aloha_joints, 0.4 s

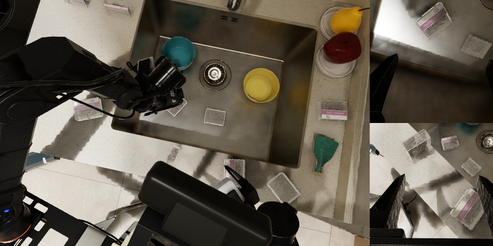R joints 60 86 -30 -35 -12 -22, 236 -32 345, 37 68 -64, 88 -48 -1, 76. L joints -28 112 -63 -2 17 -59, 377 166 174, 29 -6 -96, 60 -76 23, 95. Camera 241 33 903, 14 7 -99, 45 -89 0
[-0.489, 1.946, -1.098, -0.042, 0.297, -1.036, 1.00, 1.041, 1.500, -0.523, -0.603, -0.210, -0.388, 0.80]

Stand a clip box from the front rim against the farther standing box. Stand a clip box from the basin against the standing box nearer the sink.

[-0.399, 2.185, -1.468, 0.238, 0.151, -1.140, 1.00, 1.026, 1.629, -0.760, -0.394, -0.099, -0.496, 0.80]
